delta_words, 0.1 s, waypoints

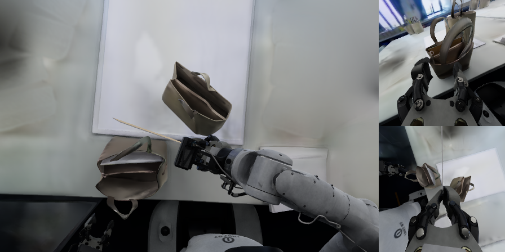R 37 967 6, -65 71 26, 33 -4 94, 1. L -246 1318 -239, 38 8 92, 89 24 -38, 52. Camera 1598, 4 100 6, 100 -4 0

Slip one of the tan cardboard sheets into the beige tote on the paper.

R right 27 up 5 away 3 cw 4 tipleft 1 close 1 L left 7 up 9 near 15 tipaway 0 close 1
